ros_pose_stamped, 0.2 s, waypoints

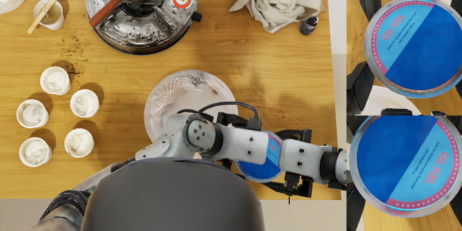R 151 -162 69, 11 69 -72, 98 -17 -2, 78. L 158 -119 73, -13 -69 -71, -99 17 1, 79. Camera 105 13 774, 17 1 -99, 4 -100 0
right_pose: {position: {x: 0.1508, y: -0.1620, z: 0.0685}, orientation: {x: -0.713, y: -0.593, z: -0.281, w: 0.247}}
right_gripper: {position: 0.0776}
left_pose: {position: {x: 0.1581, y: -0.1186, z: 0.0728}, orientation: {x: 0.597, y: -0.708, z: 0.240, w: 0.292}}
left_gripper: {position: 0.0794}

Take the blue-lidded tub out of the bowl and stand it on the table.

right_pose: {position: {x: 0.1447, y: -0.1777, z: 0.0513}, orientation: {x: -0.719, y: -0.582, z: -0.291, w: 0.245}}
right_gripper: {position: 0.0595}
left_pose: {position: {x: 0.1515, y: -0.1336, z: 0.0505}, orientation: {x: 0.585, y: -0.716, z: 0.241, w: 0.294}}
left_gripper: {position: 0.0597}
